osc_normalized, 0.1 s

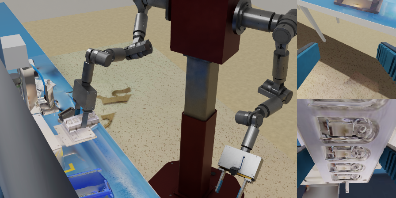R 509 -304 180, 26 -7 -96, 43 90 5, 73. L 469 381 99, 76 2 -65, 0 -100 -3, 74. Base. Camera 1563 779 1186, -70 -48 -52, -57 82 0

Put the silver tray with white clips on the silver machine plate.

[0.023, -0.009, -0.028, -0.005, 0.007, 0.003, -0.67, 0.000, 0.000, 0.000, 0.000, 0.000, 0.000, -1.00, 0.000, 0.000, 0.000]
